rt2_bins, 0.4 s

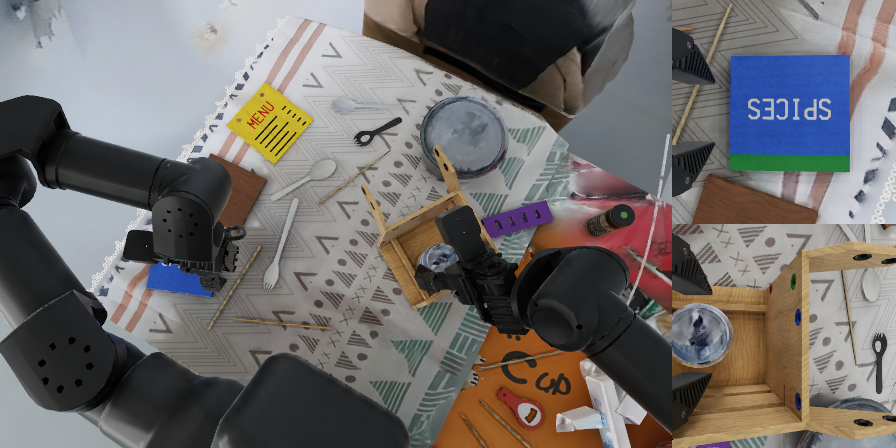R 376 -81 111, 18 29 -94, 84 -54 -1, 74. L 178 276 52, -1 0 -100, 93 36 -1, 55. Camera 164 18 1035, 19 11 -98, 49 -87 0

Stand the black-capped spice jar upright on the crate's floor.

0 127 128 185 128 129 128 77 128 128 128 128 128 128 123
